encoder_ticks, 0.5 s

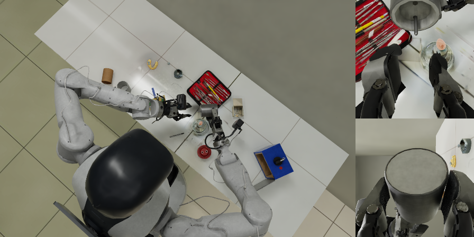R joints 2 -46 -43 -95 79 -45 -4, 486 -56 171, 61 79 0, -2 2 -100, 64. L joints 30 -35 -6 -122 28 20 -15, 411 34 167, 60 -66 -46, -74 -67 0, 30. Camera 172 -92 1348, 15 12 -98, 64 -77 0
2076,1527,1561,965,2950,1535,2004,64,2389,1653,1975,657,2371,2271,1872,30

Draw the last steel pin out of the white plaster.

2076,1527,1561,965,2950,1535,2004,24,2362,1584,1970,695,2356,2304,1796,14
